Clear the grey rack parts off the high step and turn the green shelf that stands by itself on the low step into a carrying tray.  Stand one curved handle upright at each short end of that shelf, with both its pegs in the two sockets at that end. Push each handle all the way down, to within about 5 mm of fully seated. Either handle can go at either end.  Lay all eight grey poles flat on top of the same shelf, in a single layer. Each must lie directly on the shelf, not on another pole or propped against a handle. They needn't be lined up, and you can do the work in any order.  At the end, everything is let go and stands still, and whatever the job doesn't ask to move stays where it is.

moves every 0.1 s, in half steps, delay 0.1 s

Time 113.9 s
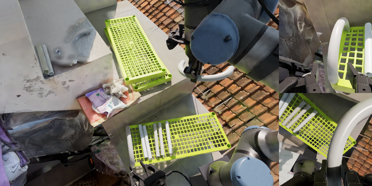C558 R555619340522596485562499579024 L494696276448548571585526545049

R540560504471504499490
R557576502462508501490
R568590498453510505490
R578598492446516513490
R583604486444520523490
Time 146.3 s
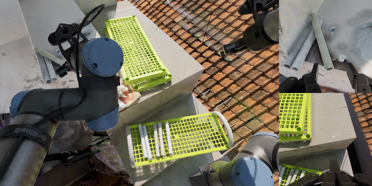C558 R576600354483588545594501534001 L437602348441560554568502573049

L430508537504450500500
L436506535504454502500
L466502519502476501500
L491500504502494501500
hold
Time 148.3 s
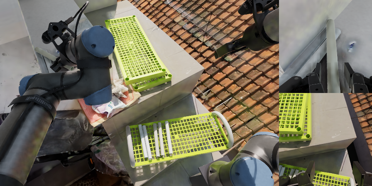C558 R576600354483588545594501534061 L420610358429559539548500588040

L494510504
L496510504
L498508504499500502460
L499504502499500502460
L500502500500500500462
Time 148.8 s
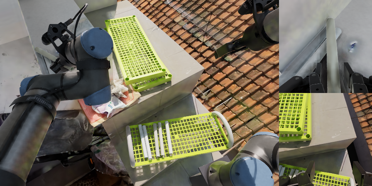C558 R576600354483588545594501534061 L419611358428558538547500588021

L502502501500500500479
L502502501500500500482
L500502500500500500482
L500502500500500500482
hold
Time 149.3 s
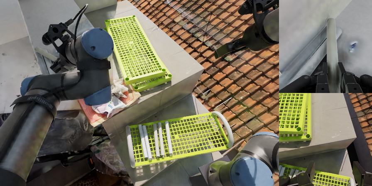C558 R576600354483588545594501534061 L419611358428558539548500588019

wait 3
L505496498
L510490498
L514486498
L513482500
L512480499
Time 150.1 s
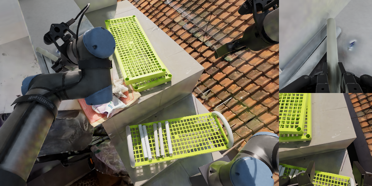C558 R576600354483588545594501534061 L421610358428559538547501588019

L511482501
L507484499
L507486499
L507486499
L509484500
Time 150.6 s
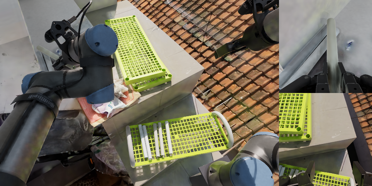C558 R576600354483588545594501534061 L423608358428559538547501588019

L507484499
L504486500
L504488500
L504488500
L504488500
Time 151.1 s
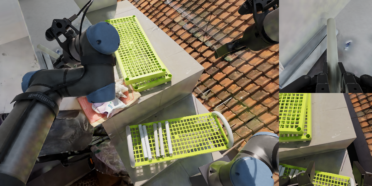C558 R576600354483588545594501534061 L424607357428559538547501588019

L504488500
L504488500
L504488500
L504488500
L504488500
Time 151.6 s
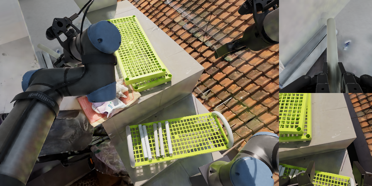C558 R576600354483588545594501534061 L425606357428559538547501588019

L505488498
L504488500
L504488500
L504488500
L503492499
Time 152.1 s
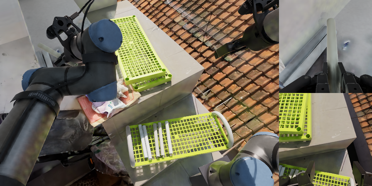C558 R576600354483588545594501534061 L426605357428559538547501588019

L502492501
L500492500
L500492500
L500492500
L499494502
hold
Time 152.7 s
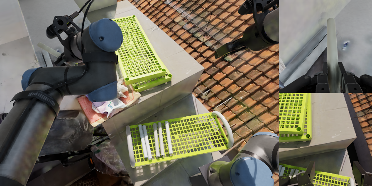C558 R576600354483588545594501534061 L426604357428558538547500588019

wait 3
L516502504500504500490
L562504515503514504490
L631510528506530505490
L695516530509544509490
L744520517511554510490
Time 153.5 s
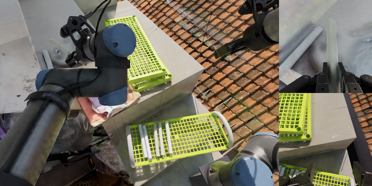C558 R576600354483588545594501534061 L445605361434554551560498580019

L775522495513560513490
L790522466516562513490
L782520437517560511490
L758518414516556508490
L717516405514548507490
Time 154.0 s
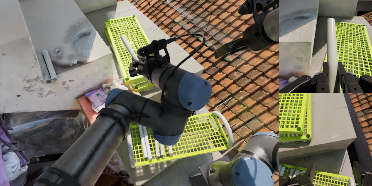C558 R576600354483588545594501534061 L508608353462541583590497543019

L664514414511538505490
L601510441507524504490
L543508472502510501490
L512508495
L500506500
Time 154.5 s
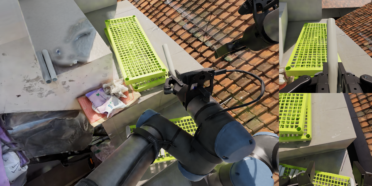C558 R576600354483588545594501534061 L530609341476535591596497526019

hold
hold
L519548498496506500490
L560666487483518503490
L602814453465534503490
L578748456471526504490
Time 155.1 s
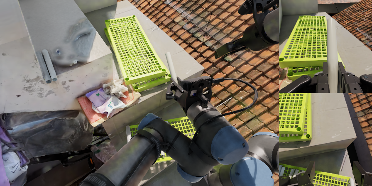C558 R576600354483588545594501534061 L539635339485543589599500517019

L567782415464528500490
L552802374460532500490
L542768385463528502490
L518696388470522501490
L504626415479512501490
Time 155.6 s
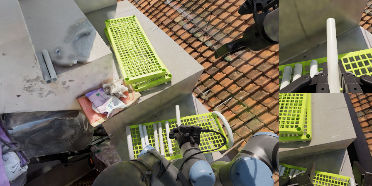C558 R576600354483588545594501534061 L550690318502564576600502496019

L501608427482510500490
L500526482
hold
hold
hold
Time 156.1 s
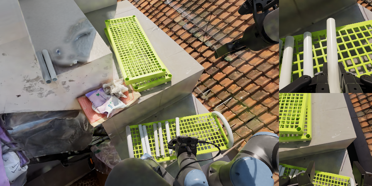C558 R576600354483588545594501534061 L551703309505570571600501492019

L498510499
L498516499
L499522497
L500522500
L500516500
L502512501
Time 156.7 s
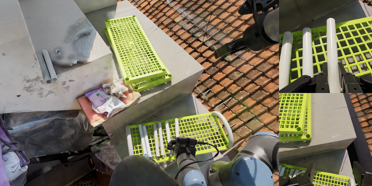C558 R576600354483588545594501534061 L550708309505570571600501492019

L500512500
L500514500
L500512500
L502508501502500501517
L502504501502500501517
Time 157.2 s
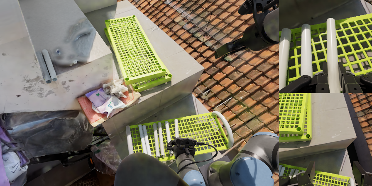C558 R576600354483588545594501534061 L550710309505570571600502492019

L502500501502500501517
L501500498500502500509
hold
hold
hold
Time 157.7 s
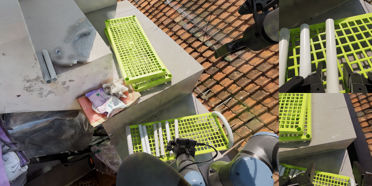C558 R576600354483588545594501534061 L551710309505570571600502491036

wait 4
L500488500
L500476500
L500466500
L502464501
L502472501
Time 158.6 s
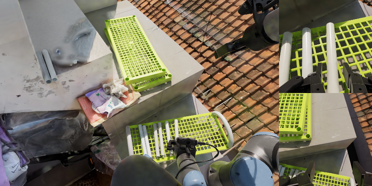C558 R576600354483588545594501534061 L551706309505570571600502491036

L502484501
L500496500
hold
hold
L497488510
L487462531499498497500
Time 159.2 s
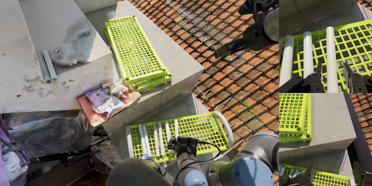C558 R576600354483588545594501534061 L551703309505570571600502491036

L470424565500494496500
L450384596502492492500
L425348614504492491500
L395318620505490489500
L369296614508490488500
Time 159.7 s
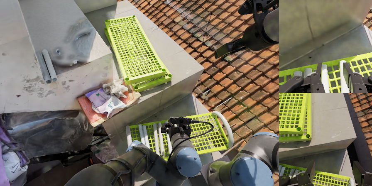C558 R576600354483588545594501534061 L537677329505569572600496497036

L350282595512490490500
L338278569513490491500
L335284540514490494500
L343300513515492496500
L361324491516492499500
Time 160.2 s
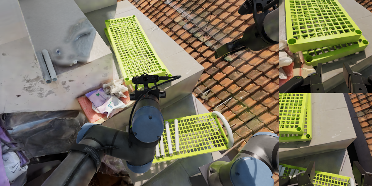C558 R576600354483588545594501534061 L501629344503561579599490504036

L386354477513494500500
L415390473511494501500
L449432481506498501500
L479470492
L494492499
